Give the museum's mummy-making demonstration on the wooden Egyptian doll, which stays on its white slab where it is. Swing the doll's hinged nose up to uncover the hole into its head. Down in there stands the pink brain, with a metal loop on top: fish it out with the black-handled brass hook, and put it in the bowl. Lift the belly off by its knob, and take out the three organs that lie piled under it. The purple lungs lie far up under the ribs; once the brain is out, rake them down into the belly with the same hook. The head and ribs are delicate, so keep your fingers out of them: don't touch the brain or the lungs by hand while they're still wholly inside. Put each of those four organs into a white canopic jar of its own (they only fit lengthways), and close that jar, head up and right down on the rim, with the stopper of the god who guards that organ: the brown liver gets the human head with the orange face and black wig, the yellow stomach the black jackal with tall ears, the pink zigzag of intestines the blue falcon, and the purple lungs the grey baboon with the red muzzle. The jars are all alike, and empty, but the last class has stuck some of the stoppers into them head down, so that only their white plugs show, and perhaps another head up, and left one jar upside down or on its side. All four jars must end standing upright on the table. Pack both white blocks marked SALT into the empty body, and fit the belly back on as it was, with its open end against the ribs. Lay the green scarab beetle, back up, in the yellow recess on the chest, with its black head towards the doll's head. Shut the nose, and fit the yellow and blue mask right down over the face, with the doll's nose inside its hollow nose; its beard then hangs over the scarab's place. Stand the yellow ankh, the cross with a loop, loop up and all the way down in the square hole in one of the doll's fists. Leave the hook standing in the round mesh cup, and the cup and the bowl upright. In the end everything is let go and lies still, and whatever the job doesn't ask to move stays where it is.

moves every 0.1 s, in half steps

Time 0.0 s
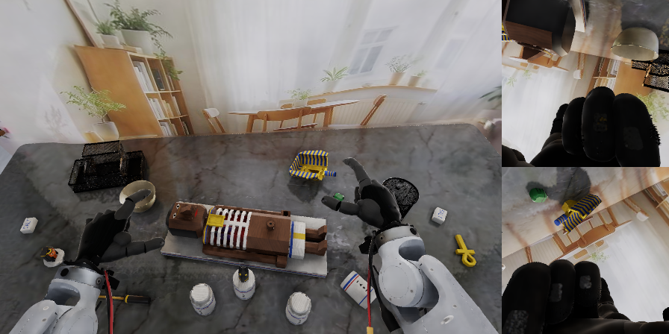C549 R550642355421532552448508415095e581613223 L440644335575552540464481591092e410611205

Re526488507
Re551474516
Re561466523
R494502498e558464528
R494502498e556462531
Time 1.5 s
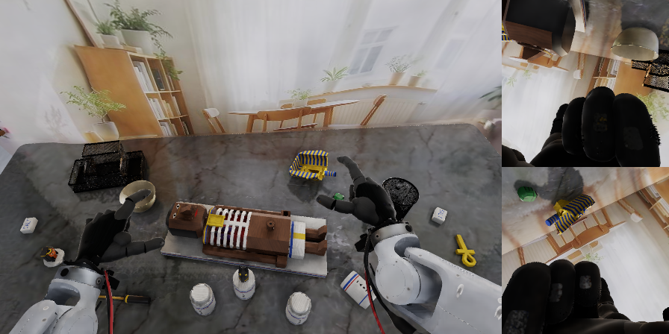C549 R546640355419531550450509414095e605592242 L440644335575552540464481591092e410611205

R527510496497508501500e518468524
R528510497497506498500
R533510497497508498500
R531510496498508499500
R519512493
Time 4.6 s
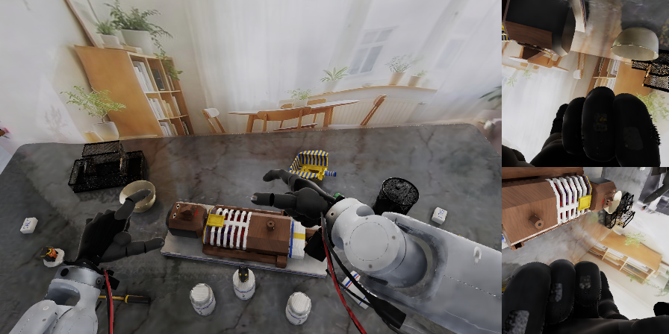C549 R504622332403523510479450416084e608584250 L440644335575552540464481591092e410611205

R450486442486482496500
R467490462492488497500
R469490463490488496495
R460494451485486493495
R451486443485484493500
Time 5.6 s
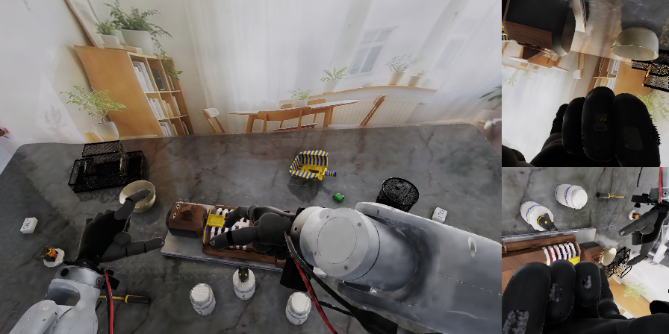C549 R490619308409538480488433426080e604581260 L440644335575552540464481591092e410611205

R514500452489484472500e504448543
R530500453493484467495
R538500463495486466495
R550504470499486461500
R551502473500486462500
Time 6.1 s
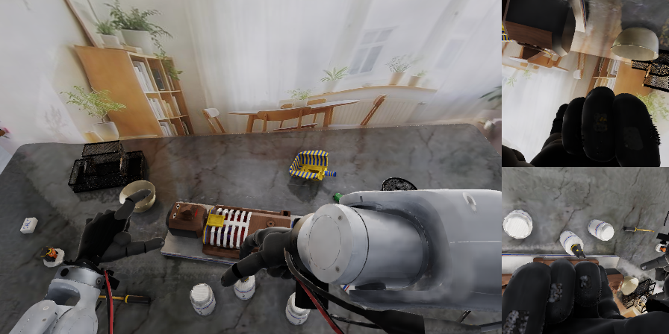C549 R498621295427558465477430432075e603555274 L440644335575552540464481591092e410611205

R551504473500486462500
R552506474499486461500e450366537
R556516486500488460500e439378532
R559522500503492459500
R561532513505498463500
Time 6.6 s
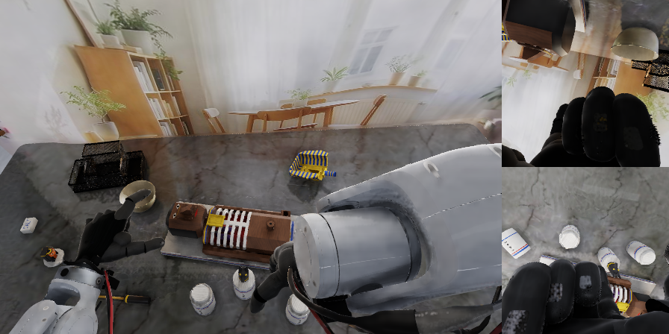C549 R511626289453578458461439431075e591528282 L440644335575552540464481591092e410611205

R559538523505502465500
R545530519505502474500e442456517
R543530522505502477500e444468517
R548536528505504474500
R547536527506504475500
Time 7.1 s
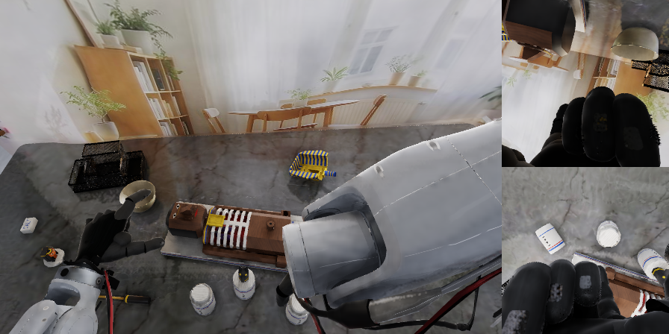C549 R524634295471588463446453431075e577520287 L440644335575552540464481591092e410611205

R546538525506504475500e437492521
R550542525504504472500e426494524
R548538528505504474500
R547538527506504475500
R550542525506504473500e428516520
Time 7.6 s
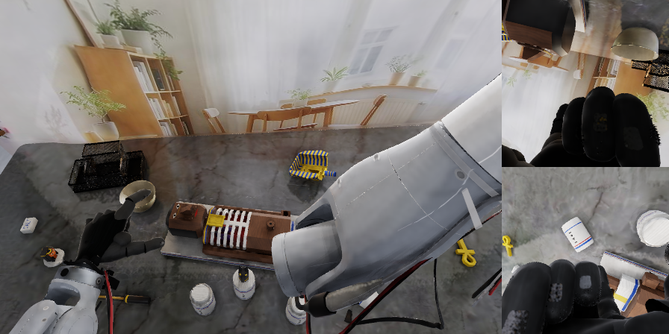C549 R536644302490594468433470432074e563522292 L440644335575552540464481591092e410611205

R544540524505504474500e423514517
R547538527505504474500
R547540527505504474500
R543538522505504477500e431532511
R525524513501500487500e437514502
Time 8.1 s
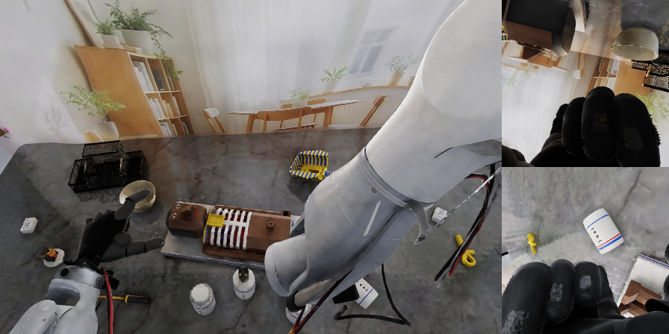C549 R547653307508595471426487434074e547527296 L440644335575552540464481591092e410611205

R522518514503500488500
R524518515503502488500
R521520511500502488500e447520497
R516518508501500491500e438512493
R514512511504498490500
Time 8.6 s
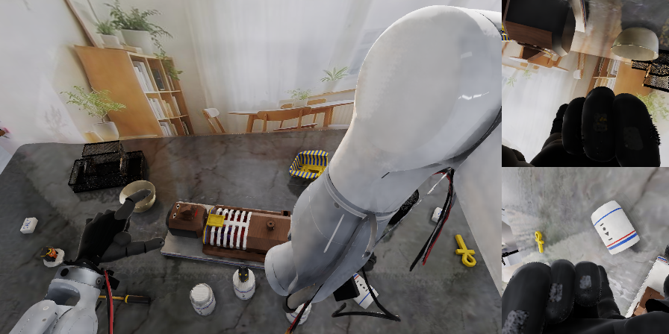C549 R552657310517595473424495435074e535531295 L440644335575552540464481591092e410611205

R512510508503500492500
R508510505502500494500e462512492
R508510505500500496500e458510492
R512508508500500493500
R508508505
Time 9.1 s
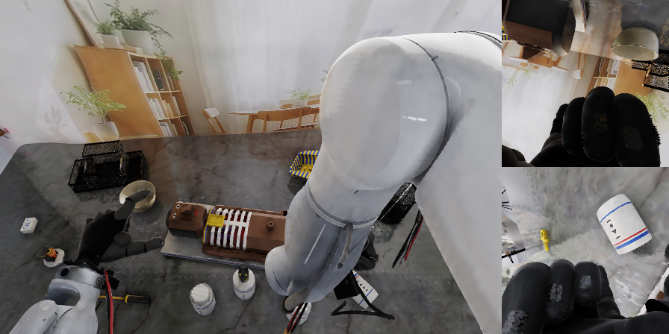C549 R555659312521594474423500436074e529534294 L440644335575552540464481591092e410611205

R502506501
hold
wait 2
R500518496
R502532494
R501526491
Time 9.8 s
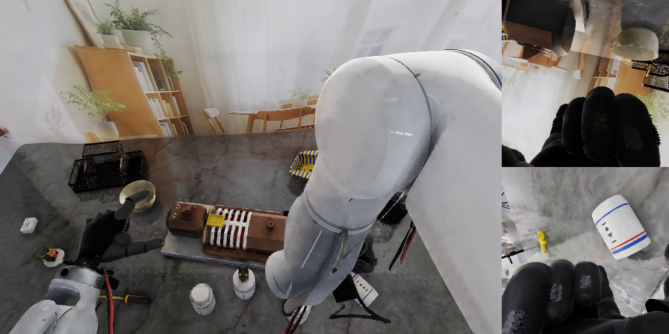C549 R555662312522594474423500436074e529538295 L440644335575552540464481591092e410611205

R500522496
R498522499
R498522499e487522499
R499518497e488518497
R501516498
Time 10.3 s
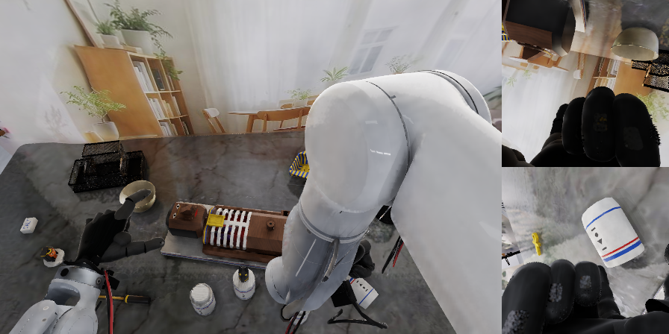C549 R555667311522594474423500436074e527542295 L440644335575552540464481591092e410611205

R500514500
R498514499
R498514499
R498508499500500500460
R500504500501500498460
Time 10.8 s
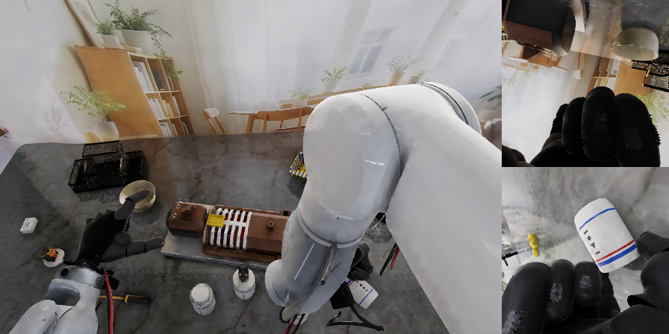C549 R555670311522594474423500436045e527545295 L440644335575552540464481591092e410611205

R500500500501500498460
R500500500500500500461
R500500500500500500461
R500500500500500500461
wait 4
L513494501496502507486
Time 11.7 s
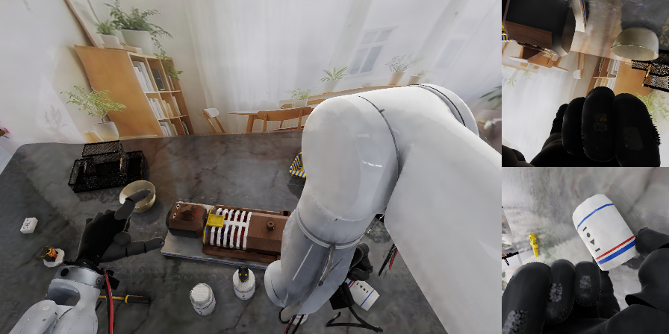C549 R555670311522594474423500436042e527545295 L440644335575553540465481592088e409611206

L526490505491504513486
L548482507487506520486
L558480509483508527491
L567480510482510529489
L566484511483508527492
